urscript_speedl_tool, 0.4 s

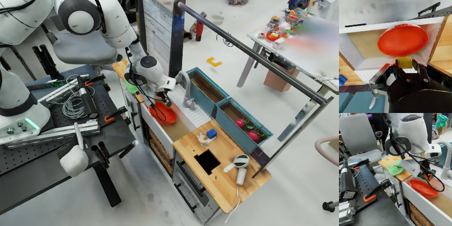R -12 906 754, 22 96 14, -49 -2 87, 50. Camera 927, 1 80 60, 100 -1 0

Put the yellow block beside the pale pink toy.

speedl(in_tool([0.000, 0.000, 0.000, 0.00, 0.00, 0.00]), a=5)
rq_move(226)
